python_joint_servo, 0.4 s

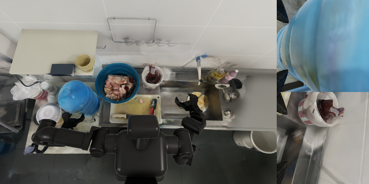R joints 20 -8 -27 -154 17 71 58, 375 -327 369, 78 23 -58, 29 -96 1, 95. L joints 32 106 -64 -104 97 -55 0, 235 565 203, 69 0 -73, 0 -100 0, 95. Camera 41 12 1506, 29 1 -96, 1 -100 0
right.servo_j([0.340, -0.141, -0.464, -2.691, 0.301, 1.246, 1.017])
right.gripper.move(0.095)
left.servo_j([0.555, 1.857, -1.110, -1.819, 1.699, -0.952, 0.002])
left.gripper.move(0.095)

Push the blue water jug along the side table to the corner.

left.servo_j([0.546, 1.890, -1.097, -1.869, 1.714, -0.945, 0.037])
